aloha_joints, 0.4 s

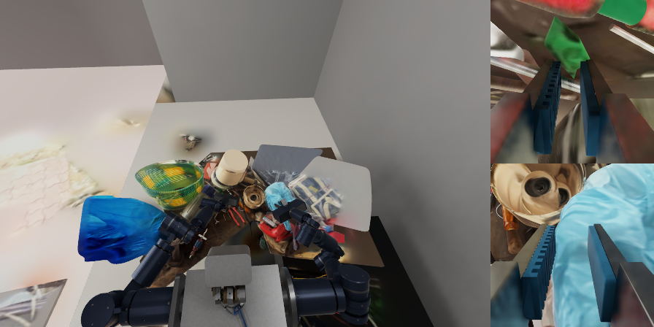R joints 134 -79 45 123 21 -102 -144, 453 -245 227, 65 30 -70, 42 -91 0, 19. L joints -7 123 106 -45 -24 -12 0, 636 39 26, 64 -17 -75, 27 96 0, 11. Camera -41 -35 1249, 62 -3 -79, -5 -100 0
[-0.130, 2.138, 1.846, -0.792, -0.423, -0.214, 0.005, 0.12, 2.343, -1.374, 0.781, 2.151, 0.372, -1.787, -2.513, 0.20]

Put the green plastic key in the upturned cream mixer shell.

[-0.120, 2.103, 1.899, -0.611, -0.430, -0.518, 0.008, 0.06, 2.343, -1.377, 0.776, 2.147, 0.372, -1.787, -2.514, 0.20]
